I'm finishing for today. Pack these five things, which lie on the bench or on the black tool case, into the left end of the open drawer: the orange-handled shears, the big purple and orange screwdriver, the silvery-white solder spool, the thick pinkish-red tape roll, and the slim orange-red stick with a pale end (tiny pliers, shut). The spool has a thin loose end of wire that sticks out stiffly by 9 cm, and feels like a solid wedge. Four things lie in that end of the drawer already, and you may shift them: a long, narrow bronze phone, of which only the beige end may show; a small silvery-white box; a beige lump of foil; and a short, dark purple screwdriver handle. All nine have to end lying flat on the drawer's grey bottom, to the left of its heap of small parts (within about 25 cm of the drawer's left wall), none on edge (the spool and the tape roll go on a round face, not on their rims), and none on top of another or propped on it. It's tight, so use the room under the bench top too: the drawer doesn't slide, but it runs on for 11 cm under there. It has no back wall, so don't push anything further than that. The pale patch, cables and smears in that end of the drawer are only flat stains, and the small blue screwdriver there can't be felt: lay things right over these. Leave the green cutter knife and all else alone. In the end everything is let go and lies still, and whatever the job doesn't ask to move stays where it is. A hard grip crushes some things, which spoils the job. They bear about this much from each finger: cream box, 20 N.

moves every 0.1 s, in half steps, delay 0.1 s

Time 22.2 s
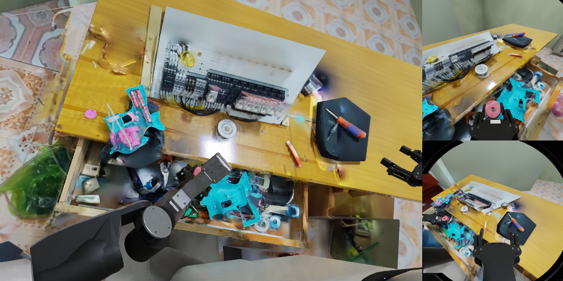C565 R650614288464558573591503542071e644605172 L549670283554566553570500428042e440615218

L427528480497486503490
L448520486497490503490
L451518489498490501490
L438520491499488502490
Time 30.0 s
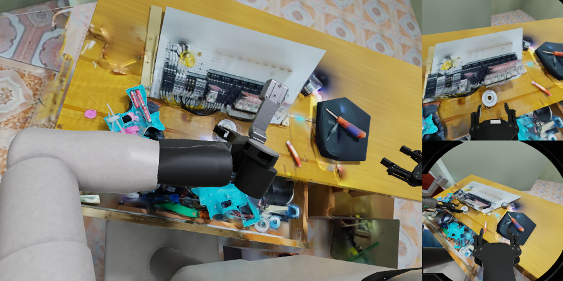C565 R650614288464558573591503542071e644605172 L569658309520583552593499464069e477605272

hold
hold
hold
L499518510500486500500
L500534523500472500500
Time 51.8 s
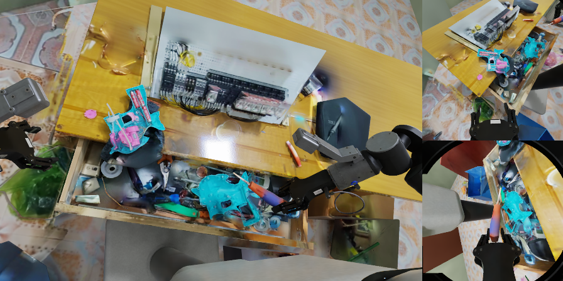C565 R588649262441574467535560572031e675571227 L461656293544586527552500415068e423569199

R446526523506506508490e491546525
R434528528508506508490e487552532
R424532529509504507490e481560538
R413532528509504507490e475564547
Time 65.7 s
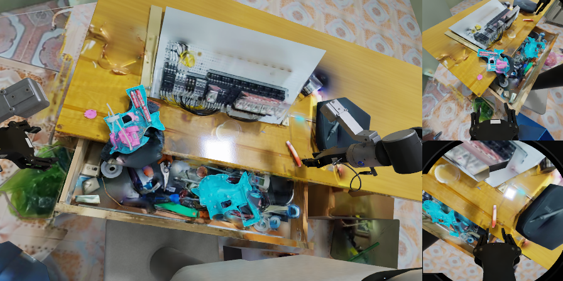C565 R629661296492598516589500546037e675562225 L461656293544586527552500415068e423569199

R500512500500502500500
R498524501500504500500
R496532501
R496532501499504502500
R496530501
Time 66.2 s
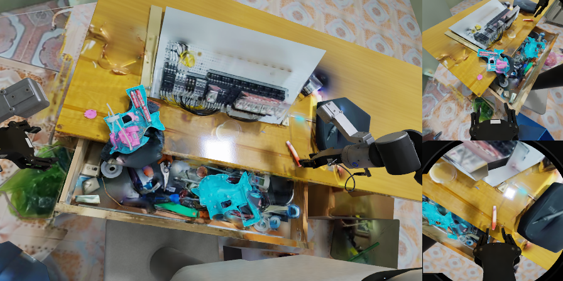C565 R629665296493598516590500544037e675566226 L461656293544586527552500415068e423569199

R496530501500504500500
R496532501
R494532500499504502500
R496520501
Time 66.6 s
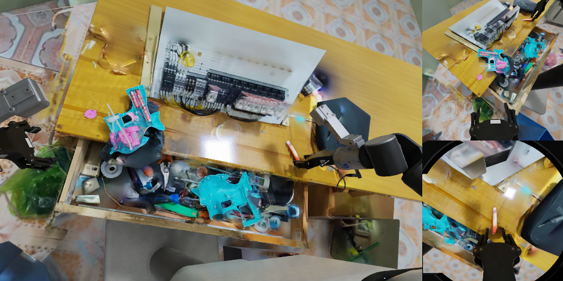C565 R628671296493598516591500542037e675572226 L461656293544586527552500415068e423569199

R498518501
R499520504
R498516501
R498508499
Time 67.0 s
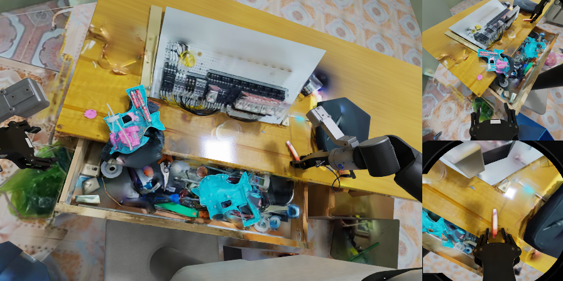C565 R628674297493598516591500541037e674576226 L461656293544586527552500415068e423569199

R499504498
R499502496
R499504496
R499504496
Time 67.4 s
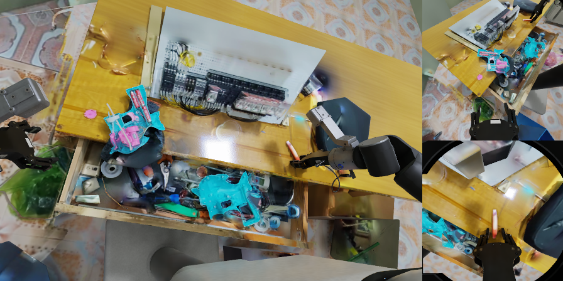C565 R628674297493598517591500541036e674576226 L461656293544586527552500415068e423569199

R499504496498500499464
R499504496498500499464
R498502499500500500477
R500500500500500500486
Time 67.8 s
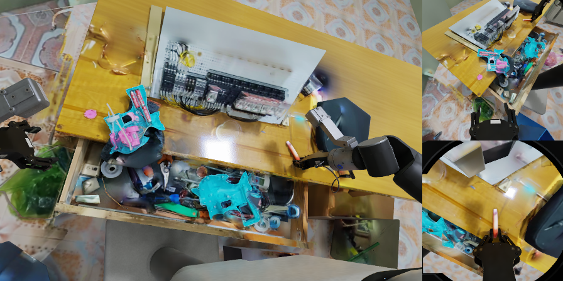C565 R628675296493598516591500541015e674576226 L461656293544586527552500415068e423569199

R500500500500500500486
R500500500500500500486
R500488500
R500476500
R503466505
R503468505
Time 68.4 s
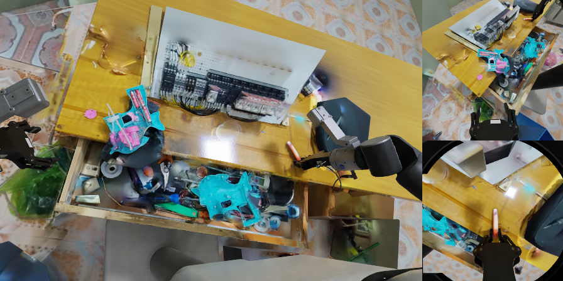C565 R627672296492599515591501541015e674574226 L461656293544586527552500415068e423569199

R503468505
R501468502
R503466505
R503468505
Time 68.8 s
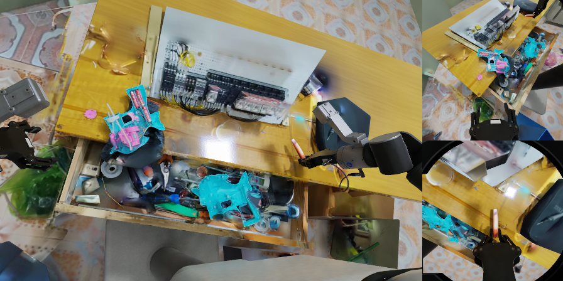C565 R627667296492599515591501541015e675570226 L461656293544586527552500415068e423569199

R503480505
R501492504
R499496502
R498496501
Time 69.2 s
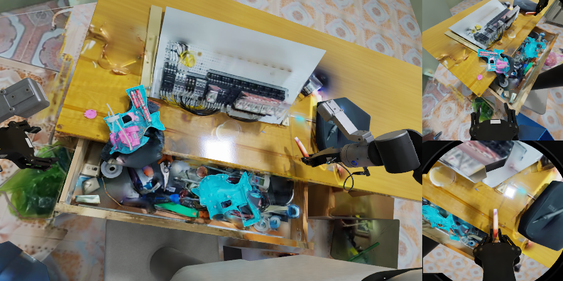C565 R628664296493599515591500541015e675567226 L461656293544586527552500415068e423569199

R498496501
R499496504
R501496502
hold
hold
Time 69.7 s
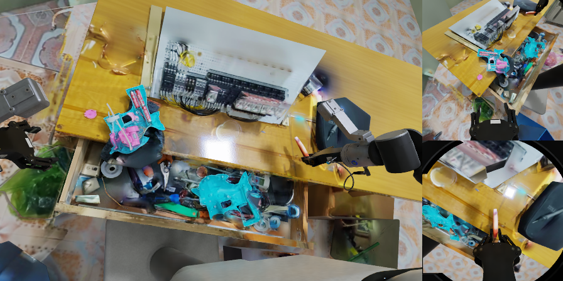C565 R628663296493598516591500541015e675567226 L461656293544586527552500415068e423569199

hold
hold
R488504499499498504490e500508500
R457508499501490511490e499524502
R419514494501478519490e498542508
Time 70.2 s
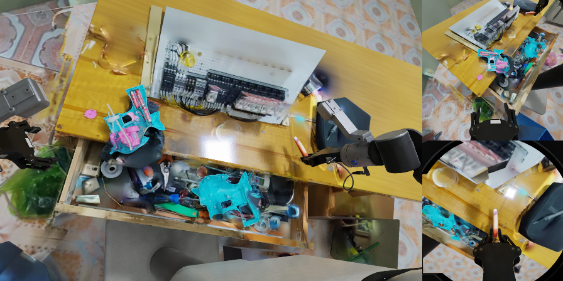C565 R626664296491598516590502543015e675569226 L461656293544586527552500415068e423569199

R379514487501468527490e493558517
R353506483500458531490e490564530
R343498476502452530490e484564541
R350490471504450524490e480556550
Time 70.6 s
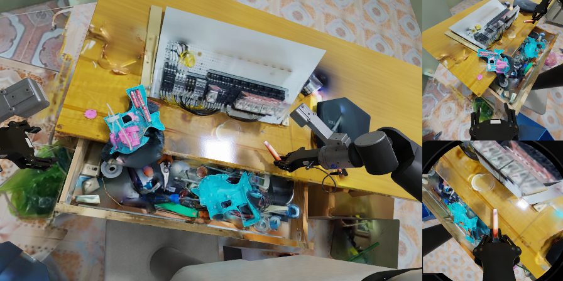C565 R601666293470595511575517564015e673579230 L461656293544586527552500415068e423569199

R371486465501450519490e477546554
R403484469501458513490e479532548
R443490482502476507490e485518531
R477496494501490502490e494506513
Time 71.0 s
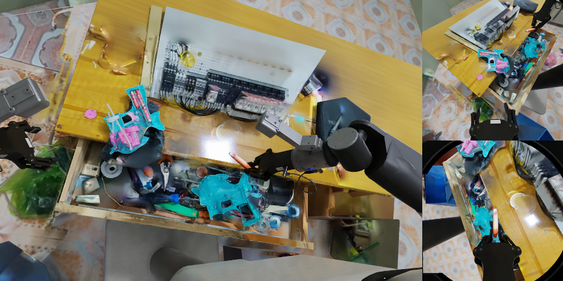C565 R579664286457590500550524584015e670587239 L461656293544586527552500415068e423569199

R494498498
hold
hold
hold
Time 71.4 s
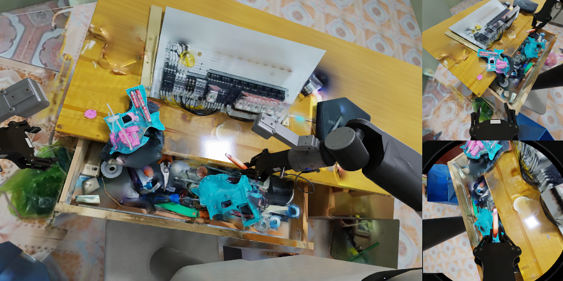C565 R577664286456590499547524585015e669588240 L461656293544586527552500415068e423569199

hold
R492502500500498500490e497506503
R471506500501492504490e489516518
R441510503504482509490e476530535
R413512501505472512490e463542552
R390512493506462514490e445548570
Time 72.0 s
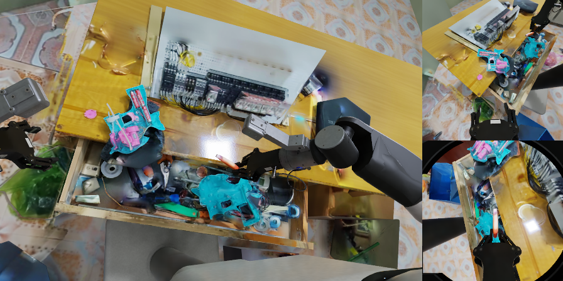C565 R569665286453588496538524589015e665592245 L461656293544586527552500415068e423569199

R376512485509452513490e430548582
R372514475511444507490e413542590
R374516467514436502490e399530597
R386520460518432497490e389516594
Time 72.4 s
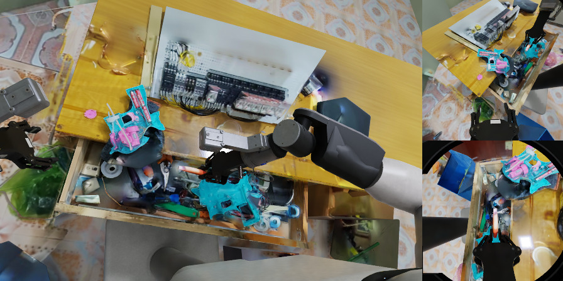C565 R545669282452586485502519598015e650600261 L461656293544586527552500415068e423569199

R403522461521432491490e383502586
R422524466525432486490e382490575
R444524478526436480490e385482564
R461522489527444478490e395476550
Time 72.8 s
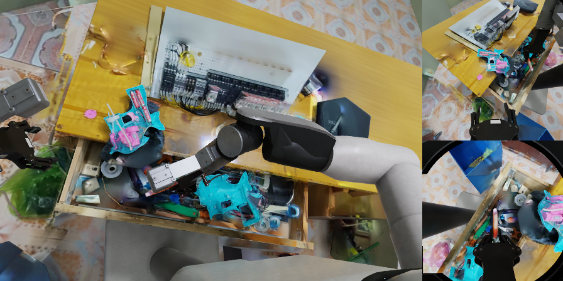C565 R528674275469593479456506590015e628601277 L461656293544586527552500415068e423569199

R473516499524456482490e411474536
R482510503519468484490e433478523
R490506506513480491490e459486514
R495502503505492497490e484494506
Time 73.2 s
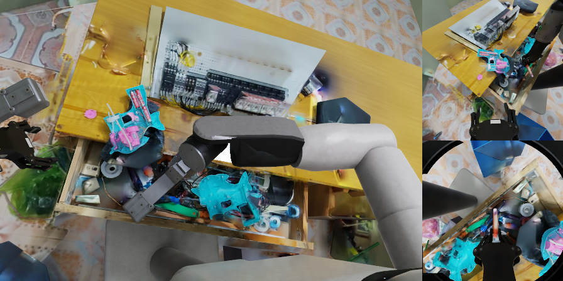C565 R524678274486598487433501574015e612597284 L461656293544586527552500415068e423569199

hold
hold
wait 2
R499512502
R498524501
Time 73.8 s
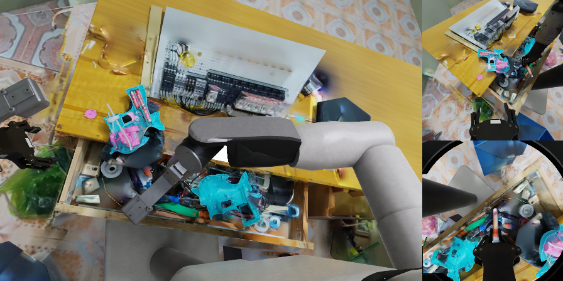C565 R524678275487598488431500573015e610597284 L461656293544586527552500415068e423569199

R499532498
R499532496
R499532496e492502500
R499526498e491498502
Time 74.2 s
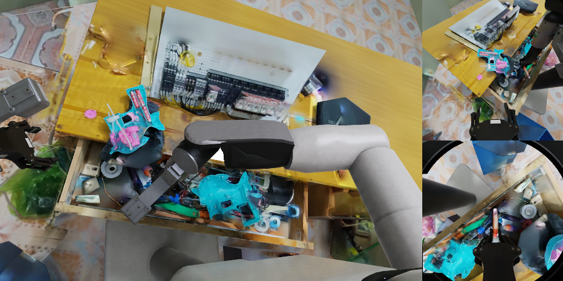C565 R523684275487598488431500573015e610599284 L461656293544586527552500415068e423569199

R502524501
R500526500
R499530496
R499530498
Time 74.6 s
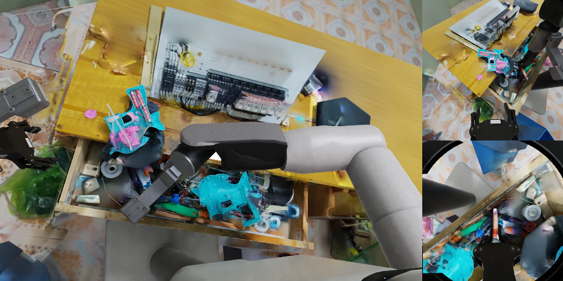C565 R523689275487598488431500573015e608600283 L461656293544586527552500415068e423569199

R499528498
R501518496
R499516496
R499518498
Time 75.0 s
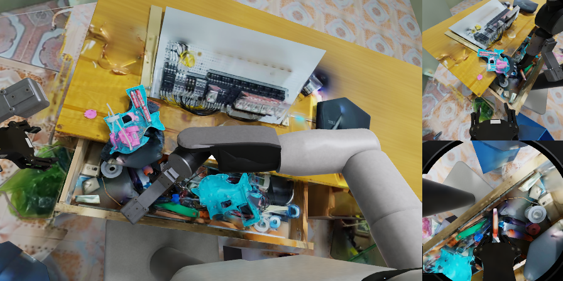C565 R523693275487598488431500573015e607602282 L461656293544586527552500415068e423569199

R501520498
R501518496
R499516496
R499514496
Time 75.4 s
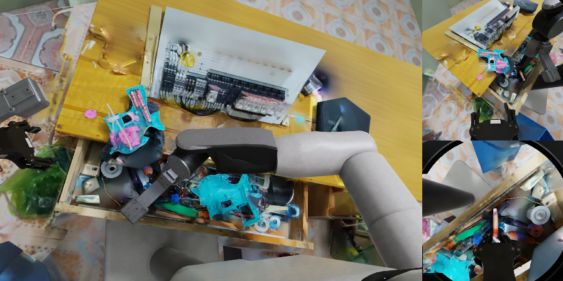C565 R523697275487598488431500573015e607603282 L461656293544586527552500415068e423569199

R499514498
R499514498
R499508498
R501506498
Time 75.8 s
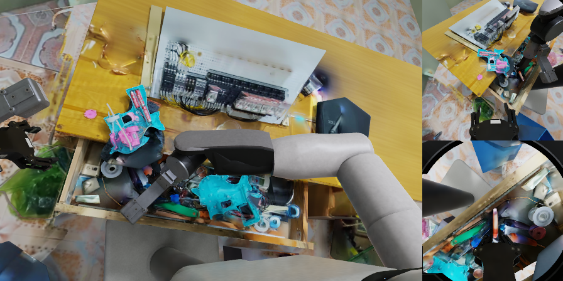C565 R523699275487598488431500573015e606604281 L461656293544586527552500415068e423569199

R501508498
R501510498
R499510496
R499508498
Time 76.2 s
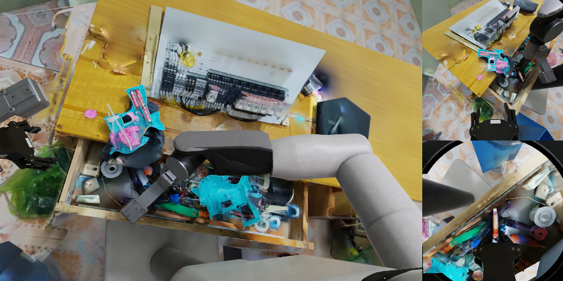C565 R523700275487598488431500573015e606605281 L461656293544586527552500415068e423569199

R499508498
R501508498
R501508496
R499508498
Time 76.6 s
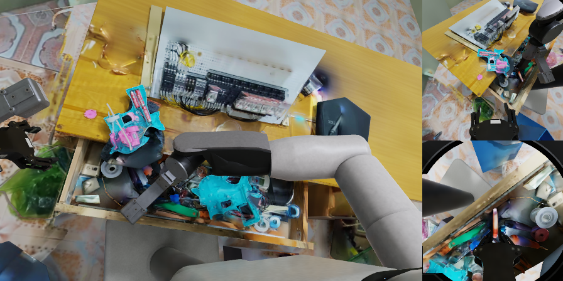C565 R523701275487598488431500573015e605605280 L461656293544586527552500415068e423569199

R499508498
R499506498
R501508496e502514492
R501508498e503514490
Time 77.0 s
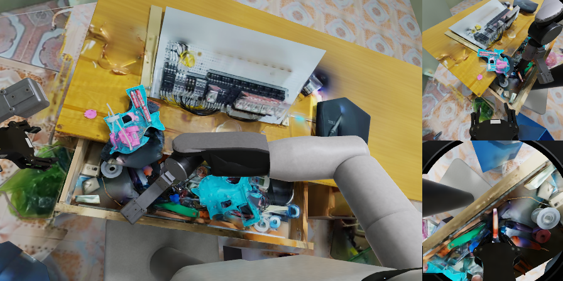C565 R523703275487598488431500572015e605606280 L461656293544586527552500415068e423569199

R499506496
hold
hold
hold
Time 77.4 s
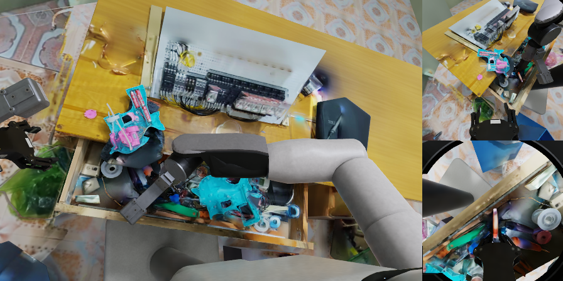C565 R523703275487598488431500572015e605608279 L461656293544586527552500415068e423569199

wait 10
R502502499500500500514
R502502499500500500509
R502502499500500500506
R500500500
hold
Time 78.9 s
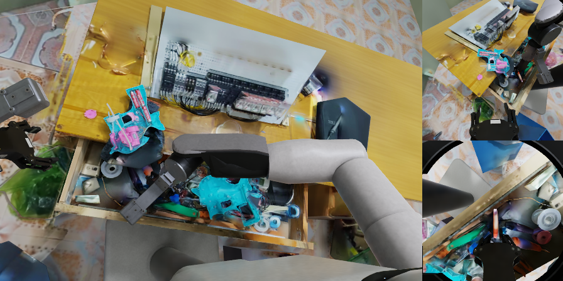C565 R522703275487598488431500572022e606607279 L461656293544586527552500415068e423569199

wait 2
R500488500
R500476500
R499468502
R499466504
R499466504
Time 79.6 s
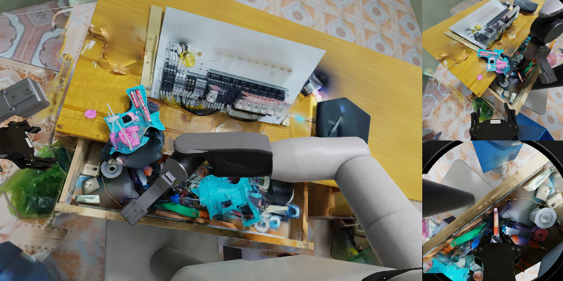C565 R523699274488598488431500572022e606606280 L461656293544586527552500415068e423569199

R497466503
R498466501
R499466502
R499468502
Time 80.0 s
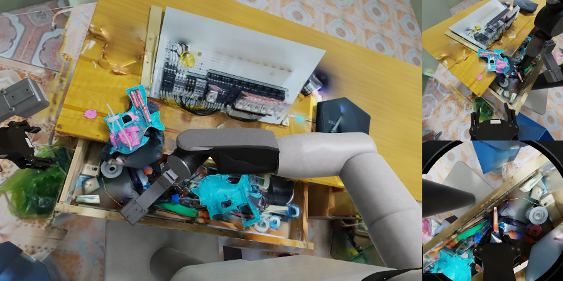C565 R523693274487598488431500572022e607603281 L461656293544586527552500415068e423569199

R499468504
R499466504
R499466504
R499466504
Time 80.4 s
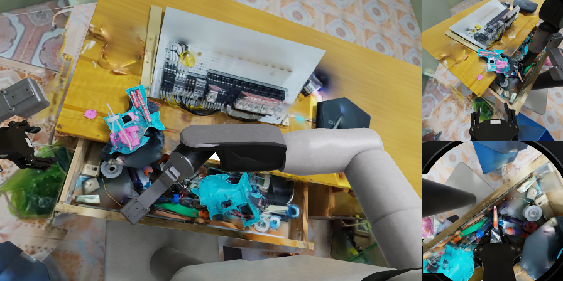C565 R523688275487598488431500572022e609601283 L461656293544586527552500415068e423569199

R499466502
R499470504
R499470504e501470513
R501468504e502464515
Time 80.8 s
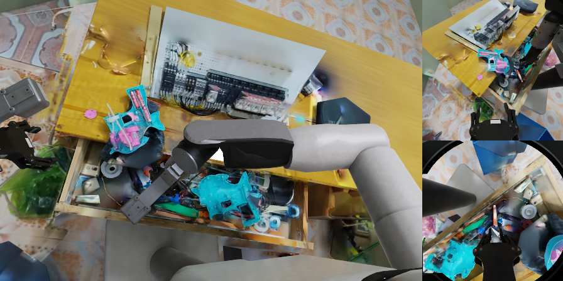C565 R523682275487598487431500573022e609598284 L461656293544586527552500415068e423569199

R502466509
R503466505
R501466502
R501466504
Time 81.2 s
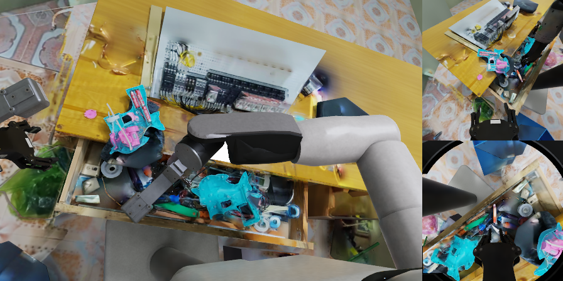C565 R524676275487598488431500573022e610592286 L461656293544586527552500415068e423569199

R499472504
R499484502e500476508
R500492500e498482506
R501496502
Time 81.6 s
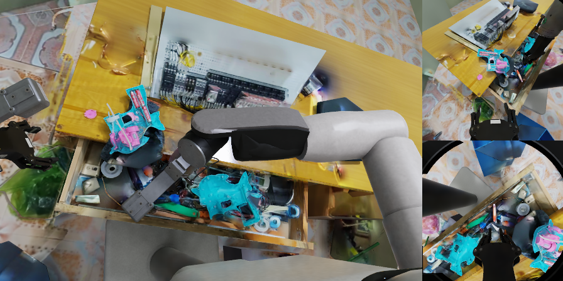C565 R524672276487598487432500573022e610589287 L461656293544586527552500415068e423569199

hold
hold
hold
hold
